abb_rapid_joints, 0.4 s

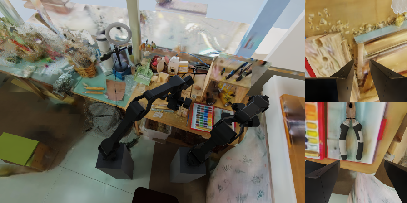R joints -50 96 71 -66 0 -49, 187 -455 171, 0 1 -100, -2 -100 -1, 69. L joints -48 138 122 -71 0 153, 324 -128 129, 4 -6 -100, 36 93 -4, 23. Camera -196 -16 1039, 50 3 -86, 6 -100 0
T_ROB_R: MoveAbsJ [-50.0,95.7,71.2,-65.8,-0.3,-48.7], vmax, fine, tool0;
T_ROB_R: g_MoveTo 68.6;
T_ROB_L: MoveAbsJ [-48.1,137.5,122.2,-70.9,0.4,153.4], vmax, fine, tool0;
T_ROB_L: g_MoveTo 23.2;

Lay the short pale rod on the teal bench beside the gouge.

T_ROB_R: g_MoveTo 69.1;
T_ROB_L: MoveAbsJ [-48.1,138.6,119.4,-67.0,0.4,153.5], vmax, fine, tool0;
T_ROB_L: g_MoveTo 21.8;
